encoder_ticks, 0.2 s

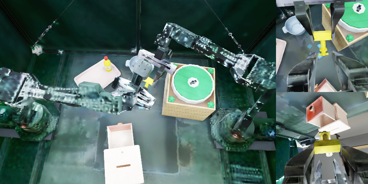R joints -36 12 -11 41 92 86, 115 -55 268, -57 30 -77, -49 -87 2, 42. L joints -7 16 -20 40 78 -71, 66 -29 300, 60 -34 -73, -49 -87 -1, 27. Camera -232 -27 927, 41 2 -91, 5 -100 1
1638,2183,1925,2511,3097,3026,42,1972,2225,1816,2505,2939,1241,27

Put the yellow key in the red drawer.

1638,2177,1926,2511,3097,3025,0,1973,2224,1819,2505,2935,1240,28
